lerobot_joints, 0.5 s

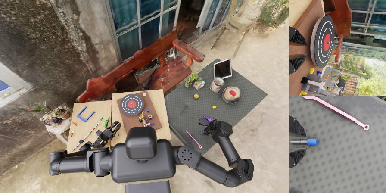R joints -103 -124 118 -122 1 28 71, 200 -542 55, 4 8 -100, 87 -49 -1, 22. L joints -21 83 -87 -116 47 -49 10, 330 192 107, 74 -67 -9, -66 -74 14, 18. Camera -93 -20 1300, 49 -3 -87, -9 -100 -2
{"right_j1.pos": -103.3, "right_j2.pos": -123.7, "right_j3.pos": 118.4, "right_j4.pos": -122.3, "right_j5.pos": 1.3, "right_j6.pos": 27.8, "right_j7.pos": 71.4, "right_grip.pos": 23, "left_j1.pos": -20.9, "left_j2.pos": 83.4, "left_j3.pos": -87.1, "left_j4.pos": -115.6, "left_j5.pos": 46.5, "left_j6.pos": -49.2, "left_j7.pos": 10.1, "left_grip.pos": 19}

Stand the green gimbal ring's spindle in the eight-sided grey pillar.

{"right_j1.pos": -103.3, "right_j2.pos": -123.7, "right_j3.pos": 118.4, "right_j4.pos": -122.3, "right_j5.pos": 1.3, "right_j6.pos": 27.8, "right_j7.pos": 71.4, "right_grip.pos": 23, "left_j1.pos": -17.7, "left_j2.pos": 85.1, "left_j3.pos": -85.3, "left_j4.pos": -116.9, "left_j5.pos": 46.1, "left_j6.pos": -49.7, "left_j7.pos": 12.2, "left_grip.pos": 19}
